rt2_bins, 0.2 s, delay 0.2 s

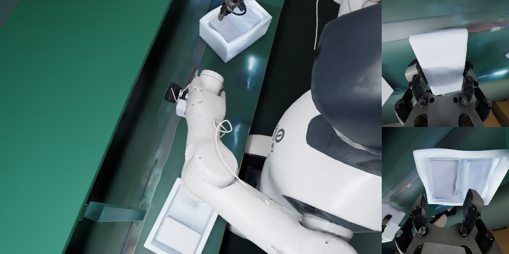R 364 -560 179, 16 -11 -98, -56 -83 0, 93. L 381 -153 106, 18 -10 -98, -7 -99 9, 83. Camera 285 204 1091, 8 -26 -96, -95 -30 0

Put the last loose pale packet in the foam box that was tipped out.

0 128 128 128 128 128 128 60 129 133 136 130 129 127 100
